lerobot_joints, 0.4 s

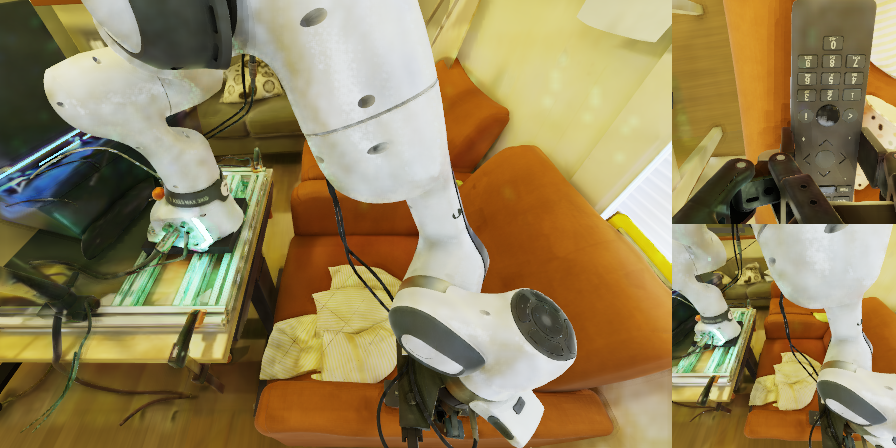R joints -38 48 2 -105 -9 149 -23, 475 -358 219, -11 0 -99, 8 100 -1, 44. Camera 317 -475 826, -3 68 -73, 100 1 -3
{"j1.pos": -38.3, "j2.pos": 47.8, "j3.pos": 2.0, "j4.pos": -105.5, "j5.pos": -9.0, "j6.pos": 149.4, "j7.pos": -23.2, "grip.pos": 50}

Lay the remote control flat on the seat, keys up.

{"j1.pos": -38.5, "j2.pos": 38.9, "j3.pos": 3.3, "j4.pos": -112.7, "j5.pos": -8.8, "j6.pos": 147.4, "j7.pos": -22.5, "grip.pos": 28}
